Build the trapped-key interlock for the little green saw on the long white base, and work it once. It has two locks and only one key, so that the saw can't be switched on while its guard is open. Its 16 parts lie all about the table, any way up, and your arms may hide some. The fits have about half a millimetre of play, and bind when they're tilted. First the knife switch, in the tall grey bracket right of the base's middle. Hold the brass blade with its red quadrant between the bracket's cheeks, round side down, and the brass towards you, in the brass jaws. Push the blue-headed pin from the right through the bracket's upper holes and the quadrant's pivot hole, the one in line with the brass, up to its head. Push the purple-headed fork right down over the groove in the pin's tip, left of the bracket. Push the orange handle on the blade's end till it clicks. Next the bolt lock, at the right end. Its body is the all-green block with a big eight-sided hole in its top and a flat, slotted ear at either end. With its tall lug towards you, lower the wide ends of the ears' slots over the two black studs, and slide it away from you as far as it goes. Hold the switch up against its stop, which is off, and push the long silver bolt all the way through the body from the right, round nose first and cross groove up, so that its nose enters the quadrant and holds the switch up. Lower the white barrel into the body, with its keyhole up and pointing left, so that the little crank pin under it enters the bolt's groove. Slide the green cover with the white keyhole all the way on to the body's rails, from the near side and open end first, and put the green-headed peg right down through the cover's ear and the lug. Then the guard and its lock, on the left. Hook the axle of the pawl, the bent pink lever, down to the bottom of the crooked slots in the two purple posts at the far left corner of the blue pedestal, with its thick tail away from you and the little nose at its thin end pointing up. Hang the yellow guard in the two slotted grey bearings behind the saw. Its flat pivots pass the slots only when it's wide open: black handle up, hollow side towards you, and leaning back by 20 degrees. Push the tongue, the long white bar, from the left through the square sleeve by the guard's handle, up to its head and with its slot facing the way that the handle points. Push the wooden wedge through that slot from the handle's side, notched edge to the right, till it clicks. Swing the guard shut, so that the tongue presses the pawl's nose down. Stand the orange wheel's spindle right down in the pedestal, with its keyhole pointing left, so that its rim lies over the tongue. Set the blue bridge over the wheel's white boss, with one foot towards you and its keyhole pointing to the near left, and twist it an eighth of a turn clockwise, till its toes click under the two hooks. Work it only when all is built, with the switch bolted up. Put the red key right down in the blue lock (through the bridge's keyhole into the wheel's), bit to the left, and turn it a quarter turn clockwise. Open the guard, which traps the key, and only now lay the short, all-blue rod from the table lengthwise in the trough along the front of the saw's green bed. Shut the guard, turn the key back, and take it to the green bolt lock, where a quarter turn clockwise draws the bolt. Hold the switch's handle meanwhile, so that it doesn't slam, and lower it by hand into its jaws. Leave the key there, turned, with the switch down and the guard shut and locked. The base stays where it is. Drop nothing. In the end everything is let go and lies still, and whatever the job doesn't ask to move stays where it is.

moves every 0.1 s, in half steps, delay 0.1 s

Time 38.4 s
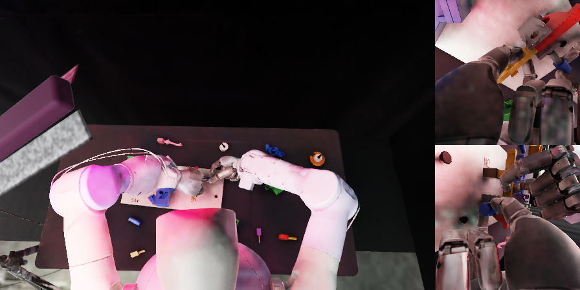C566 R494787339430554454493430429014e573696297 L478789332506594533600497491006e425675295

R493500501
R493500501
R493500501
R493500501
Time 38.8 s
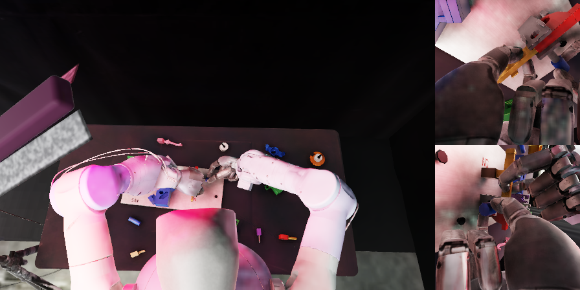C566 R493787339430554454493430429014e572696298 L478789332506594533600497491006e425675295

R493500501
R493500501
R491500500
R500500500
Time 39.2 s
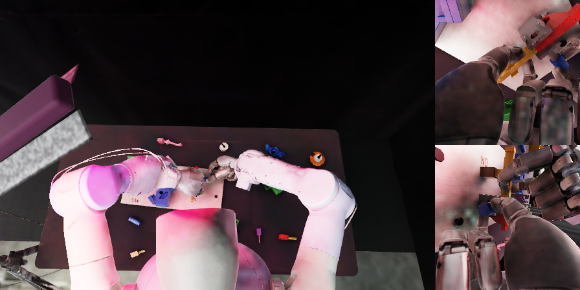C566 R492787339430554454492430429013e572696298 L478789332506594533600497491006e425675295

R500500500
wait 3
R496500498
R494500499
R491500500
R500500500
R500500500
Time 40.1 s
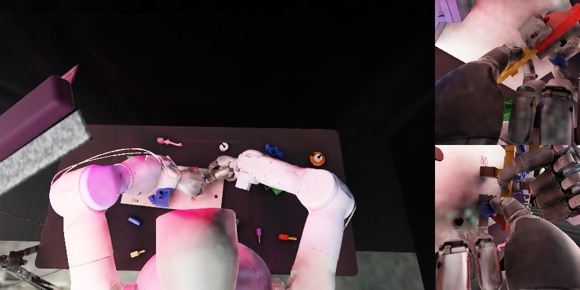C566 R491788339430555454492430429013e571696298 L478789332506594533600497491006e425675295

hold
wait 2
R498500499
R496498500499500497490
R494498499
